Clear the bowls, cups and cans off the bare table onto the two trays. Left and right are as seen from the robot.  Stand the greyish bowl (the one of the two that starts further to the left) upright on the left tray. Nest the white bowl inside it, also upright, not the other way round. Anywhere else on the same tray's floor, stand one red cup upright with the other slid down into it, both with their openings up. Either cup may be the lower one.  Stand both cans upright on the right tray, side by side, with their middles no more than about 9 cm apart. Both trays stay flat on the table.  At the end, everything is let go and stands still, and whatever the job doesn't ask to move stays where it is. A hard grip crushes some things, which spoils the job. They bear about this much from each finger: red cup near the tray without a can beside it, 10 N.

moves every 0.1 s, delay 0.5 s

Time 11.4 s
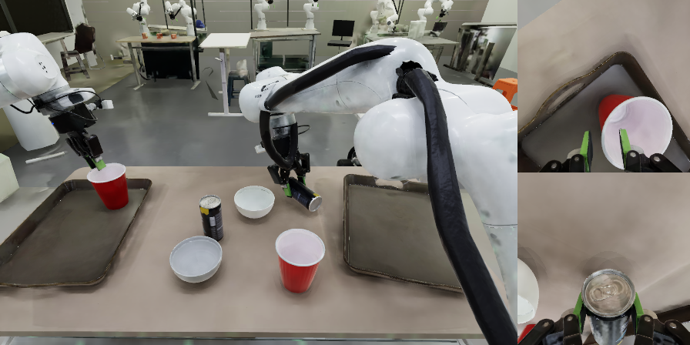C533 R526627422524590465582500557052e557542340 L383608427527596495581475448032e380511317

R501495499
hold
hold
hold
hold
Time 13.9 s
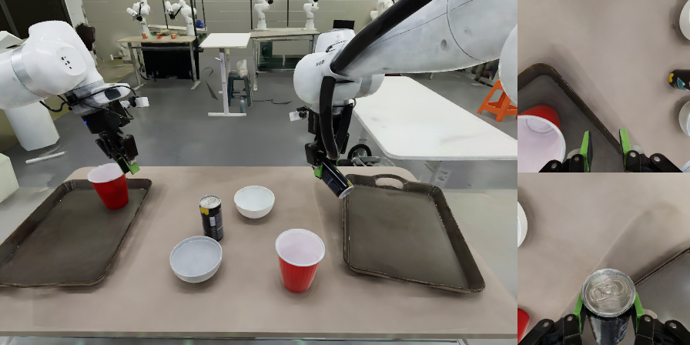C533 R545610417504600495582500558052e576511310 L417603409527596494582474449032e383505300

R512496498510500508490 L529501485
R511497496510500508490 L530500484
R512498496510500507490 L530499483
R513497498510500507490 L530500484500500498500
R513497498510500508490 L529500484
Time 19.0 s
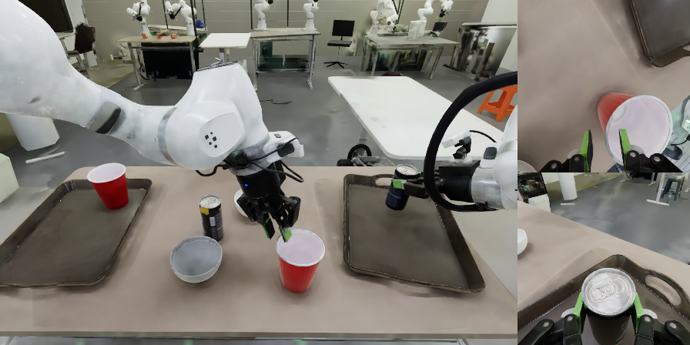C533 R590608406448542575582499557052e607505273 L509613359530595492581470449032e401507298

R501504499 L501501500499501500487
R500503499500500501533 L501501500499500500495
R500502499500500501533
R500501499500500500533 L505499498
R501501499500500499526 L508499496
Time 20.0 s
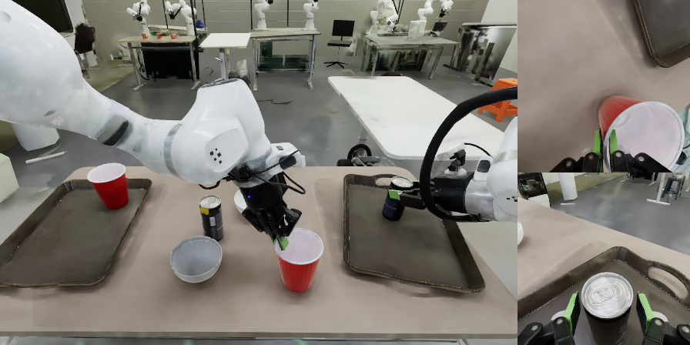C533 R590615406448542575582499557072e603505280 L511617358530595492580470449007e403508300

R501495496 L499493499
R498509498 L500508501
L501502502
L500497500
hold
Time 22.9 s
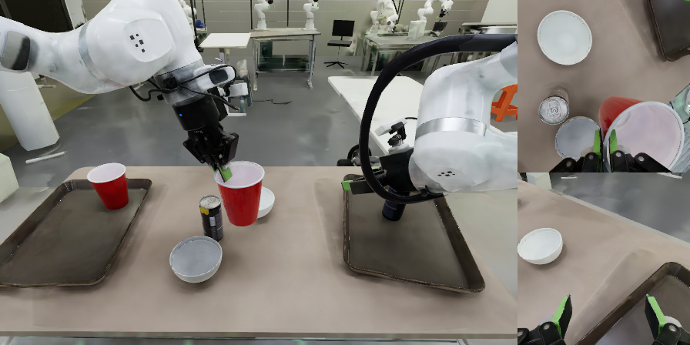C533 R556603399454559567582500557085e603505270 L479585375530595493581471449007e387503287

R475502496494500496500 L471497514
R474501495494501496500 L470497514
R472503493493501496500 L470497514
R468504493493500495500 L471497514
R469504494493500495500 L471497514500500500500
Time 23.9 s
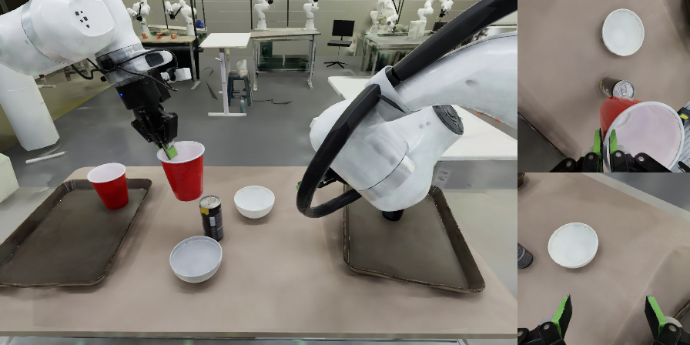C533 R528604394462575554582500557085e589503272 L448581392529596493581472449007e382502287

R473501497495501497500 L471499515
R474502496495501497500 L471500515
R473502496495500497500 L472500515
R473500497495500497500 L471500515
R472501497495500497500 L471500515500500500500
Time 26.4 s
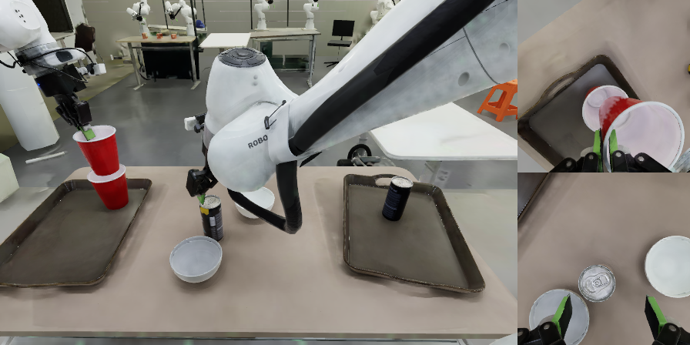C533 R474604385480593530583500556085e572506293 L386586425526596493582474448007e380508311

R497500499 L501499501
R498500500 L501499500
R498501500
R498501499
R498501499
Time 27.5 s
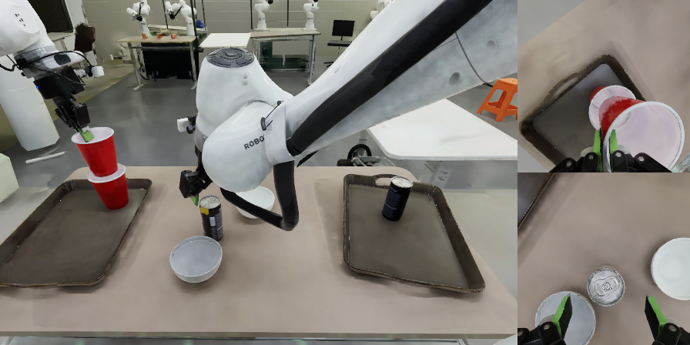C533 R471605384481594529583499556085e571506297 L384588426527596494581474448007e380509313

R497521503 L501528500
R495527505 L500535502
R496524506 L500530502
R496517504 L500522501
R497513503 L500521501
R498507502500500501460 L500517501
R499503501500500501460 L500513501
R499500500500500500460 L500507501
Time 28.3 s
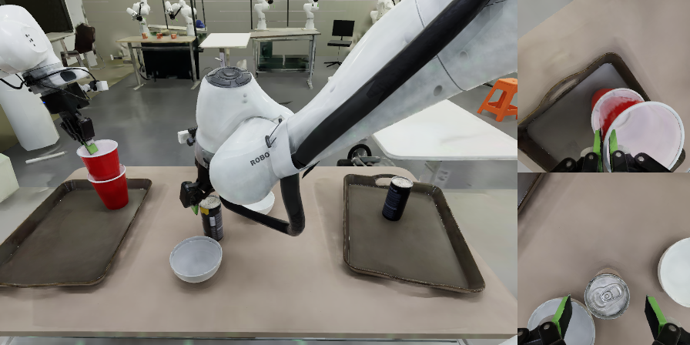C533 R470613386481594528583499556085e571509303 L384599426527596493581473448007e380510315

R500500500500500500460 L500505501
R500501501500500500460 L500503501501499500525
R500501501500500500460 L500502501501499500525
R500501500500500500460 L501501500500500500523
R500501500500500500460 L501500500500500500515
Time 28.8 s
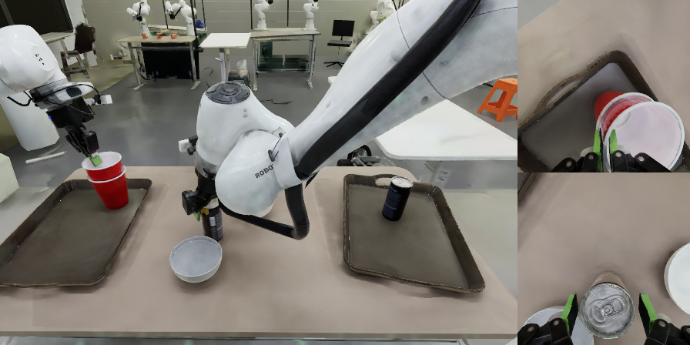C533 R469618387481594528583500556068e571511308 L384607426527596493581474448007e380511316

R500494500 L499494501500500500506
R500487500 L498488502
R500468500 L496471502
R501454499 L495460502
R501468498 L495472501
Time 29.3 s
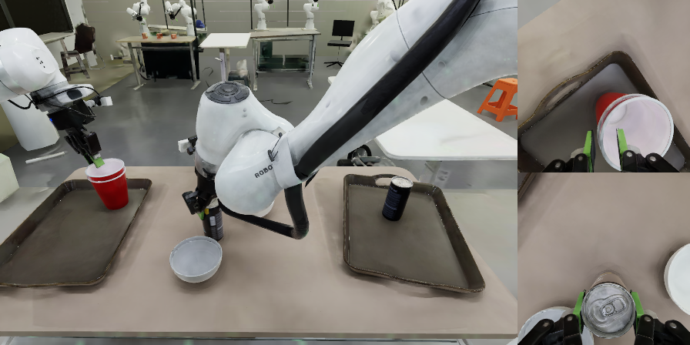C533 R469618387481594528583500556052e571510308 L384608426527596494582474448029e380511316

R501491498 L498494499
R500504500 L500508500
R499499502 L501502501
R499496500 L500498500
hold
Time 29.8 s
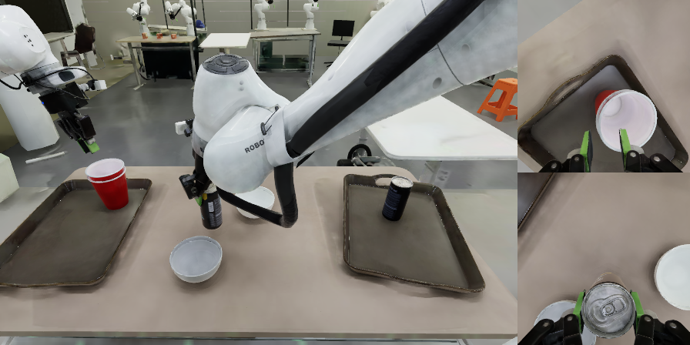C533 R469606387481594529583499556052e571508302 L383596427528596495581474448032e380510315

hold
hold
hold
hold
R510493503 L508501494
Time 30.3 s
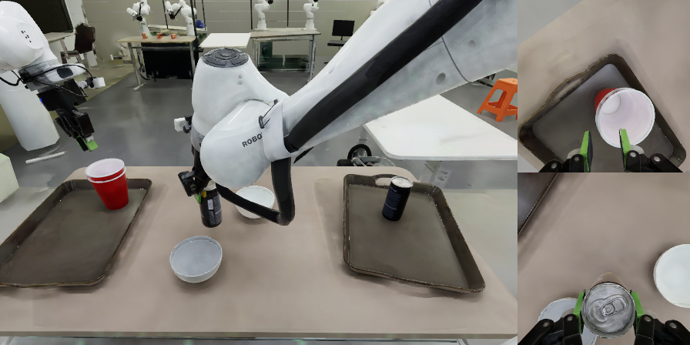C533 R468605387481594528583500556052e571507300 L382596427527596494582474448032e380510314

R520486507 L515502488
R530485509 L521502483
R530491507 L520502482
R532497508 L519503483
R532497510 L519503483501500501500
R532498510 L519503483
R531498509 L520503482
R531499510 L519504483
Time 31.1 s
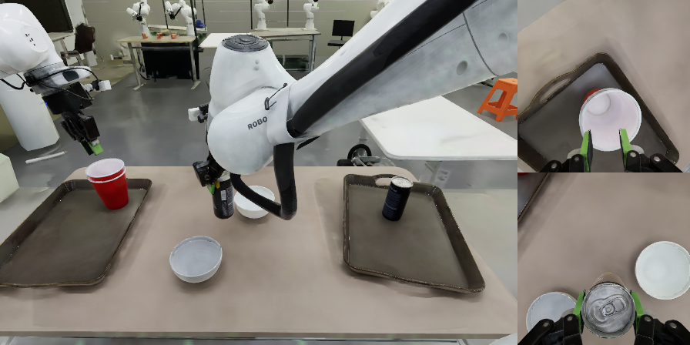C533 R478601390482594529583499556052e572505293 L389597422527596494581474448032e380508310

R532500510 L519505483
R531499510 L520505483501499501500
R532499510 L520505483
R532499509 L520505483
R532500509 L518506483
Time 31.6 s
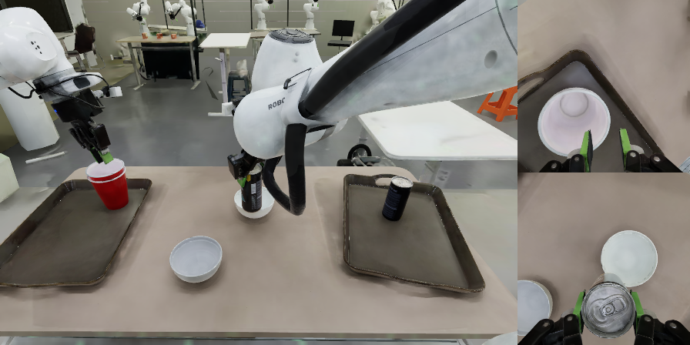C533 R495599394482594528583499556052e573504284 L399598413527596494581474448032e380505301

R531500509 L518506483
R531499510 L519506483
R532499510 L520507483501500501500
R532499509 L520508484
R532500509 L519508484
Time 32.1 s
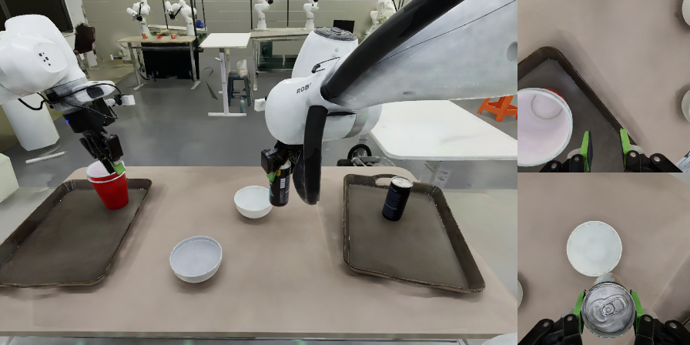C533 R513599400481594529583499556052e574503279 L409601404526596495582475448032e380503293

R531500509 L518507484
R532500509 L519508483
R531500509 L520508483500499500500
R531500509 L519509484
R531501510 L519508484
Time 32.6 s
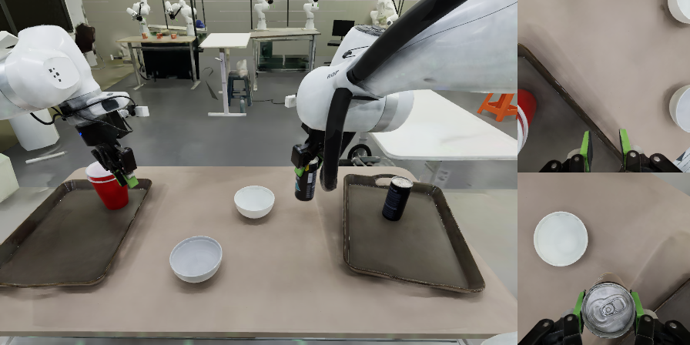C533 R530599405481594529583499556052e576503278 L420604395525597495582477448032e380502288

R531502511 L520509484501499500500
R531502511 L520508484
R531502511 L520508484
R531502511 L519508484
R531504511 L519509484
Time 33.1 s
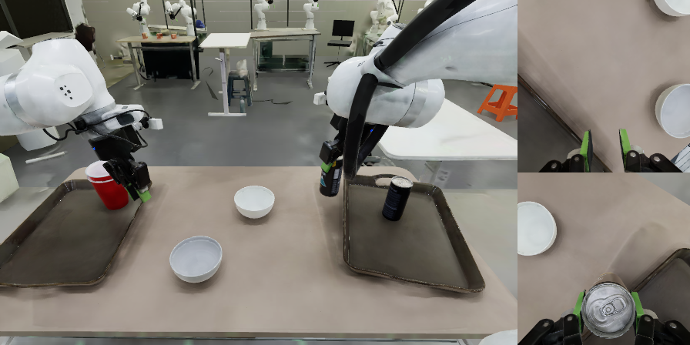C533 R547599409482594529583499556052e578503279 L429609386524597495582477448032e380502284

R530505511 L519509483
R517504507 L511505490
R513505506 L509503492501500500500
R514506506 L510503491
R520507507 L513505489
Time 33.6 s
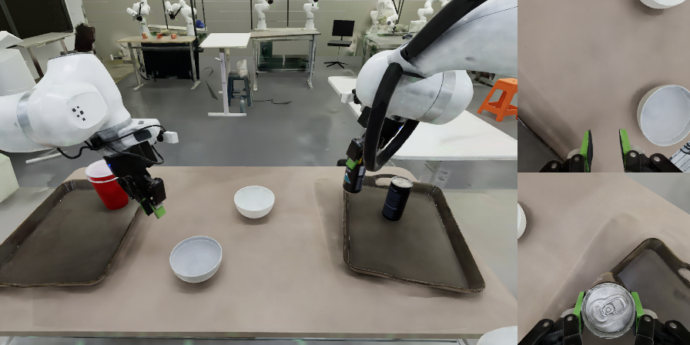C533 R565600414482594529583499556052e581503283 L439613378523597496583478448032e380502281

R512505506 L507503494
R504506504 L505501496
R503508503 L507501495
R506510503 L508502493
R506508503 L505502495
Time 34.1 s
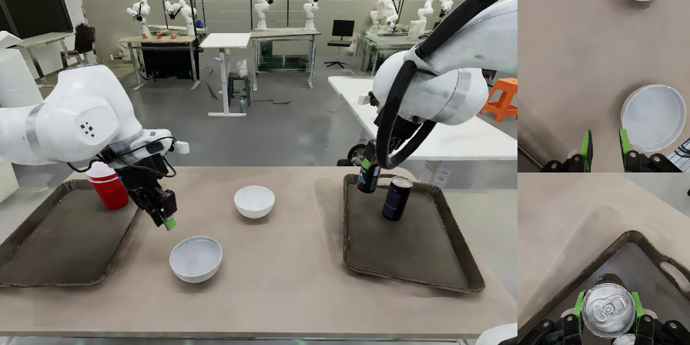C533 R576603417481594528583500556052e583503287 L446616372523597497583479448032e381502280

R504506502 L504502496
R503506502 L505501496
R504507502 L506501495
R504506503 L504501496
R502504502 L502500498
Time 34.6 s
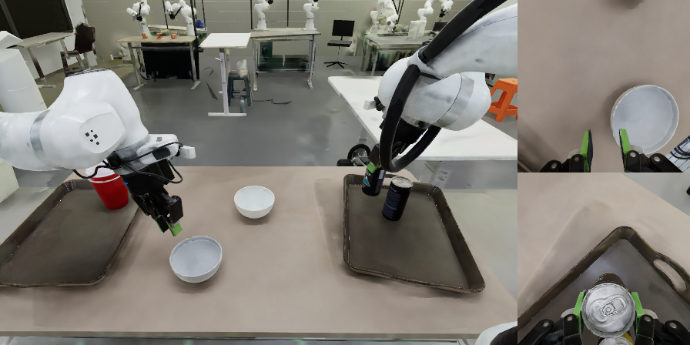C533 R579606419481594528583500556052e585504290 L449618369523597497583479448032e381502279

R500501502
hold
hold
hold
hold
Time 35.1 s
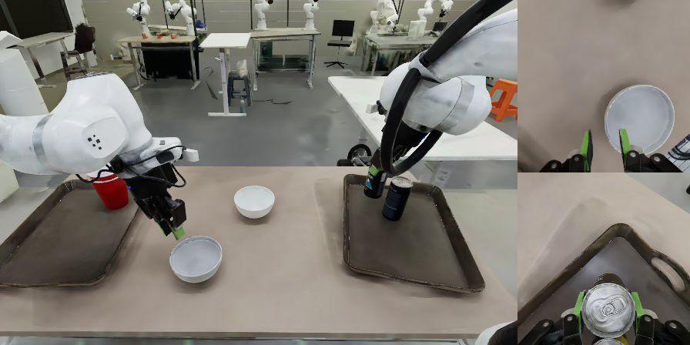C533 R581609419481594528583500556052e585504291 L451618368523597497583479448032e381502279

R500501500 L502509499
L503517498
R500510500 L504523498
R499519500 L504521499
R500520501 L504515500
R501513501 L503512500
R500505500 L502506500500500500468
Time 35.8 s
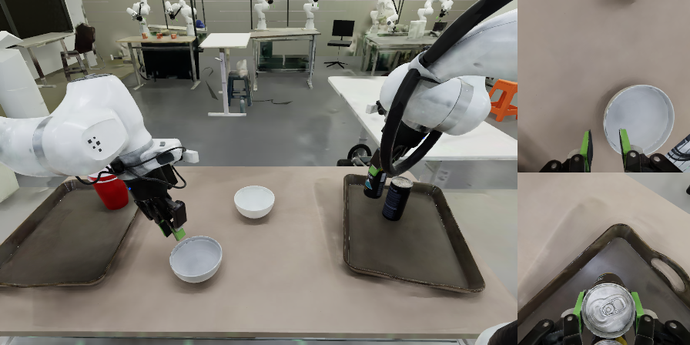C533 R581609419481594528583500556052e586504292 L451620367523597497583478448032e381502280

R500505499 L501504500500500500468
R500503500500500500533 L501501500500500500471
R500502500500500500533 L501501500500500500480
R500501500500500500533 L501501500500500500488
R500502499500500500526
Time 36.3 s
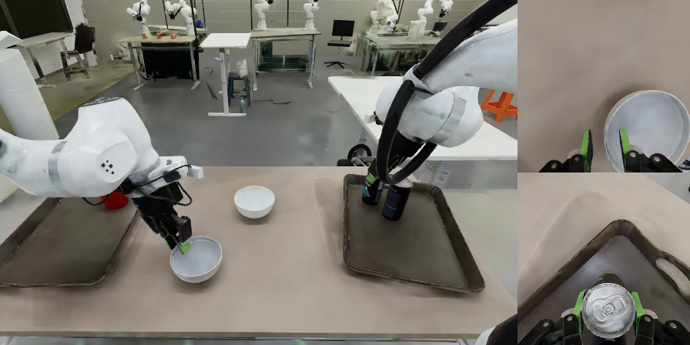C533 R581616420481594528583500556052e586505295 L453629366523597497583479448031e385502285

R501496499500500500517
R501490498500500500507
R502476497 L500496500
R502469495 L500491500
R502470495 L500488500
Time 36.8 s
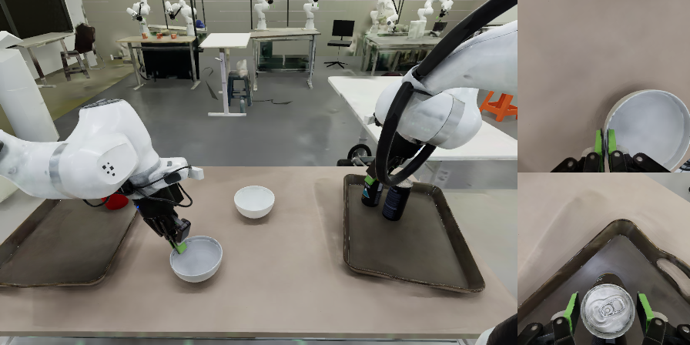C533 R581617420481594528583500556073e586505295 L453629366523597497583479448004e385502285

R503466494 L499472500
R504457495 L498459500
R503469495 L498468500
R502493496 L497491499
R502510500 L498507501
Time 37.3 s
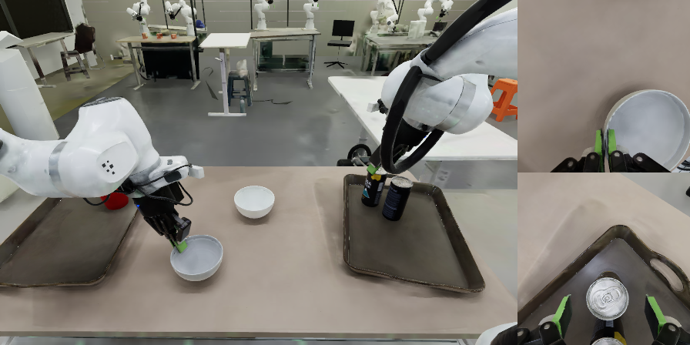C533 R581607419480594529583500556084e585504290 L453627366524597497583478448004e384502284

R501503501
R500498499 L500496500
L499497499
hold
hold
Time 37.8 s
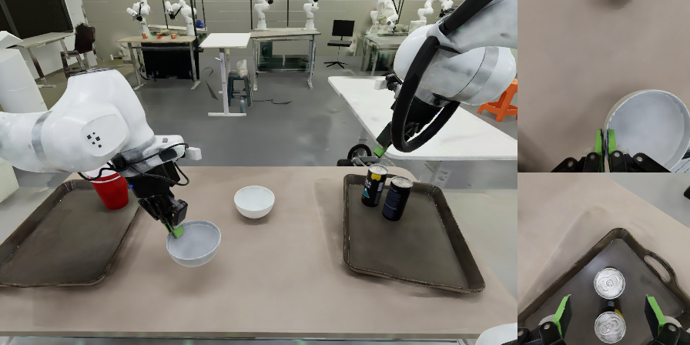C533 R582594418480594528583500556084e584503284 L453617366523597497583478449004e381502278

hold
hold
hold
L488498503
L476497507
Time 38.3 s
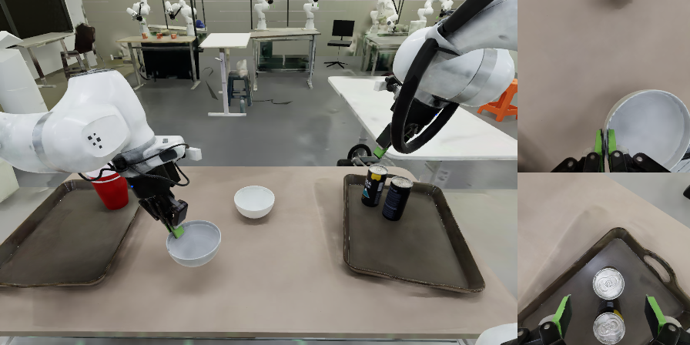C533 R582594418481594528583500556084e584503284 L453617366523597497583479448004e381502278

L467497509
L468498507
L469499507
L468499508
L468499508
L469499508
L469498508
L469498508
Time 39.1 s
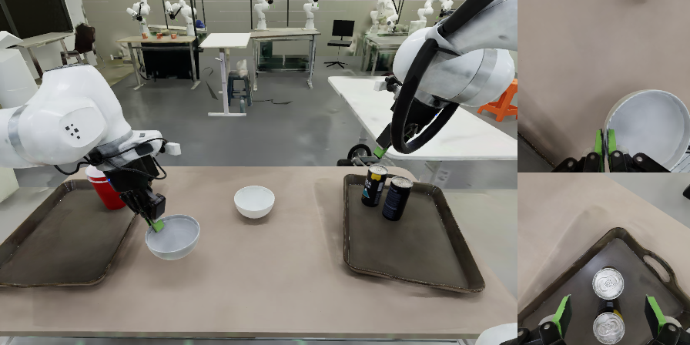C533 R582594418481594528583500556084e584503284 L440615370523597497583479448004e378502275

L469498508
L469499509
L468499509
L468499509
L469499509
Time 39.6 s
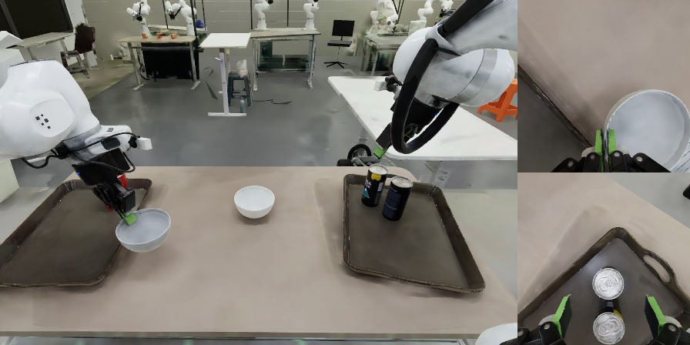C533 R582594418481594528583500556084e584503284 L423615375523597497583479448004e375502273

L470499509
L469499509
L468500509
L468500510
L469501510
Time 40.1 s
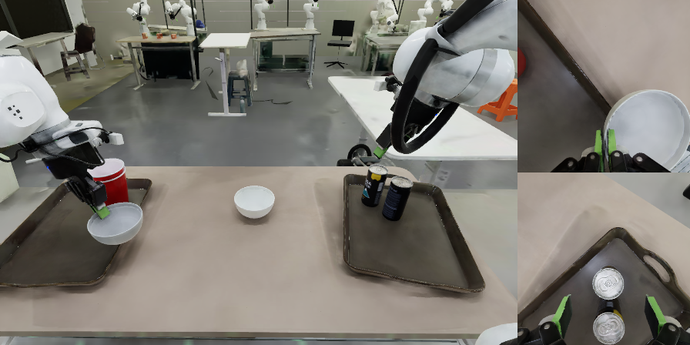C533 R582594418481594528583500556084e584503284 L406614380523597497583479448004e374503274

L469502510
L469502509
L469504509
L469506509
L473513508
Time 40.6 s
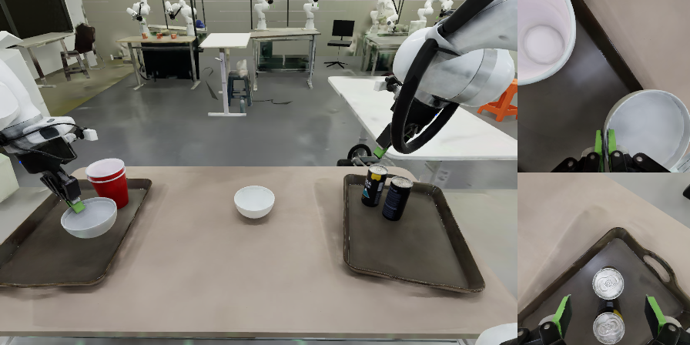C533 R582594418481594528583500556084e584503284 L389613385523597497583479448004e373502277

L478519508
L490523506
L498523503
L502517502
L501512501
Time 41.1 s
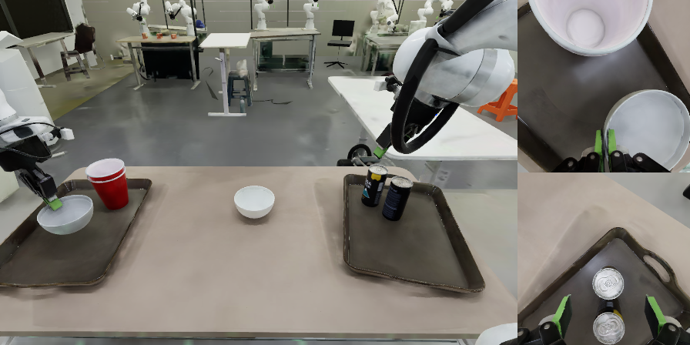C533 R582594418481594528583500556084e584503284 L372616389523597497583479448004e373502283

L500507502
L501506501
L501504501500500500528
L501503501500500500528
L500501502500500500527
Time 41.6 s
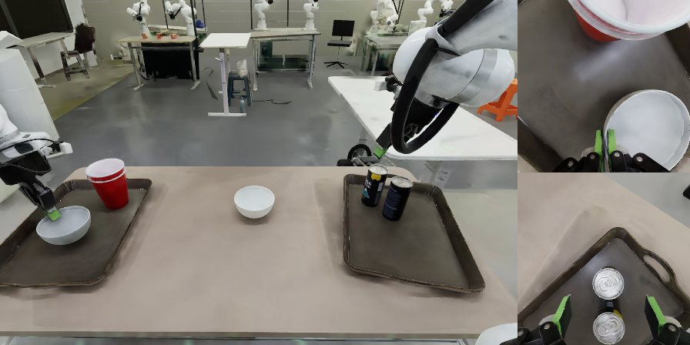C533 R582594418481594528583500556084e584503284 L368626390523597496583479448004e373503291

L500501502500500500518
L499495502500500500510
L499489502
L495471503
L492459503
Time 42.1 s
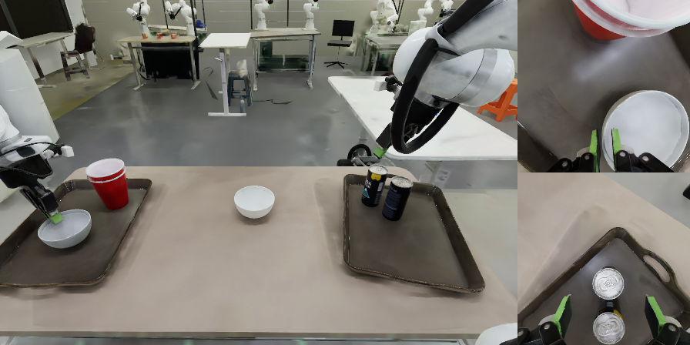C533 R582594418481594528583500556084e584503284 L368628390523597496583478448018e374503292

L494471501
L499493499
L501508500
L501502502
hold
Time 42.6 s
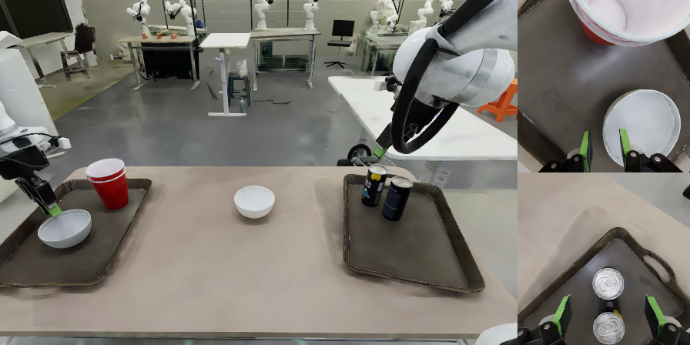C533 R582594418481594528583500556084e584503284 L367620392523597497583479448033e373503290

hold
hold
hold
hold
L511492503
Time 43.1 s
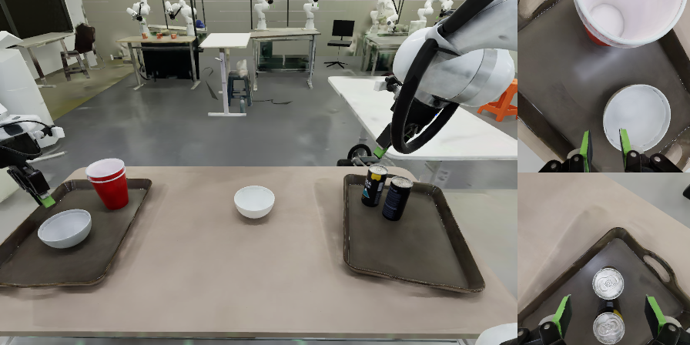C533 R582594418481594528583500556084e584503284 L366615392523597496583479448032e373503287

L521483506
L529478507
L527480506
L527485506
L530486507
L532490508
L532493508
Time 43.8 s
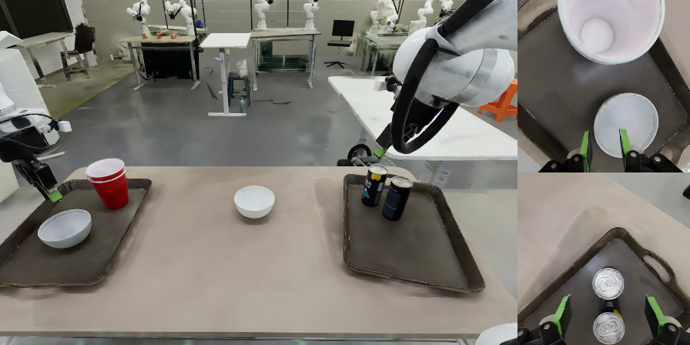C533 R582594418481594528583500556084e584503284 L372611394523597497583478448032e373503286

L532498508
L532500509
L532503510
L532504510
L532505510
